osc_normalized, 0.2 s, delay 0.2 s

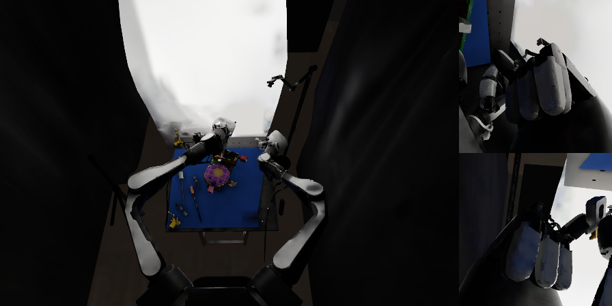R 641 -195 56, 73 59 -35, -62 78 1, 9, tips 47 91 64, 49 56 69, 27 75 4, 40 74 -11, 54 71 -26. L 563 0 164, -13 -39 -91, 94 -34 1, 32, tips 29 -105 72, 29 -48 75, 13 -73 13, 26 -76 -3, 41 -77 -15. Camera -139 -24 1206, 53 0 -85, 0 -100 0

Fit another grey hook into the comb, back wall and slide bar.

[-0.041, 0.018, 0.122, 0.129, 0.157, -0.055, 1.00, 0.000, 0.000, 0.000, 0.000, 0.000, 0.000, 0.000, 0.000, 0.000, 0.000, 0.000, 0.000, 0.000, 0.000, 0.000, -0.016, 0.026, 0.168, 0.037, -0.061, -0.149, 0.37, 0.000, 0.000, 0.000, 0.000, 0.000, 0.000, 0.000, 0.000, 0.000, 0.000, 0.000, 0.000, 0.000, 0.000, 0.000]
